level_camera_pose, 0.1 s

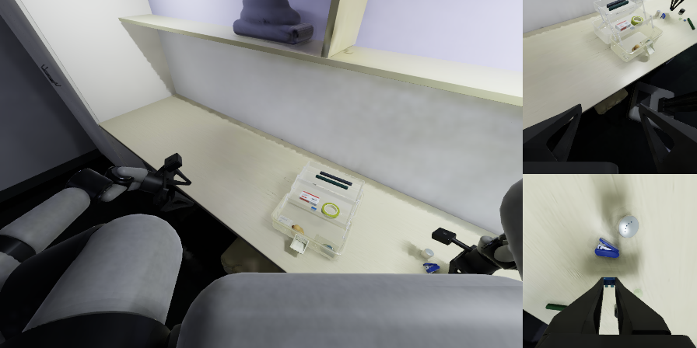R 576 631 207, 1 100 1, 88 -1 47, 17. L -231 483 401, 71 67 21, 32 -4 -95, 90. Base. Camera 683, 0 71 71, 100 0 0
R644658302501600501588499547017 L442621350571567521532496405090 B500500500

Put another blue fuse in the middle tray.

R637657305500600502580499559003
